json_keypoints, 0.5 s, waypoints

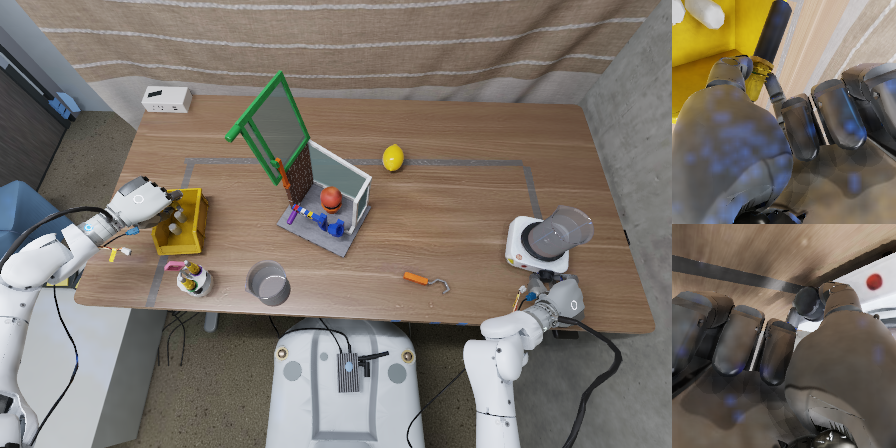R 389 -504 33, 51 -18 -84, 14 98 -13, 28, tips -54 -144 236, -53 -183 238, -26 -143 137, -5 -145 133, 14 -152 126. L 555 442 103, 53 12 -84, 77 -49 42, 17, tips -56 156 215, -58 184 217, -29 154 120, -8 155 117, 11 162 110. Camera 146 2 863, 42 2 -91, 2 -100 -2
{"right": {"points": [327.9, -482.5, 134.1, 385.8, -528.2, 36.3, 392.4, -480.7, 30.0], "thumb": [-54.3, -143.5, 236.1], "index": [-52.9, -183.1, 237.5], "middle": [-25.7, -143.5, 137.5], "ring": [-4.9, -145.4, 133.5], "little": [14.4, -152.0, 125.6]}, "left": {"points": [491.1, 427.2, 203.2, 569.2, 433.0, 110.5, 541.0, 450.9, 95.1], "thumb": [-56.2, 156.3, 214.7], "index": [-57.5, 183.8, 216.9], "middle": [-29.1, 153.8, 120.3], "ring": [-8.1, 155.3, 117.4], "little": [11.5, 161.5, 109.9]}}

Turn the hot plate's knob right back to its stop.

{"right": {"points": [324.0, -500.1, 134.2, 386.1, -524.7, 32.5, 392.0, -484.3, 34.5], "thumb": [-54.5, -143.2, 236.2], "index": [-53.1, -183.5, 237.6], "little": [14.4, -152.1, 125.5]}, "left": {"points": [490.9, 427.4, 201.6, 566.1, 435.3, 107.2, 543.8, 449.3, 95.1], "thumb": [-56.3, 155.9, 214.8], "index": [-57.4, 183.6, 216.8], "middle": [-29.0, 153.7, 120.4]}}
